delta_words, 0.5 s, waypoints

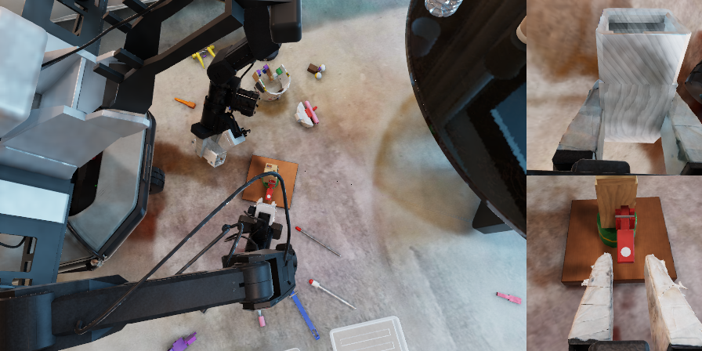R 9 904 238, 21 37 90, 97 2 -23, 22. L -158 909 398, -26 82 -51, -62 -55 -56, 40. Camera 987, 0 94 33, 100 0 0

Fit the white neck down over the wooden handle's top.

R right 0 close 1 L right 42 up 42 near 43 tipnear 6 ccw 27 tipleft 28 close 40
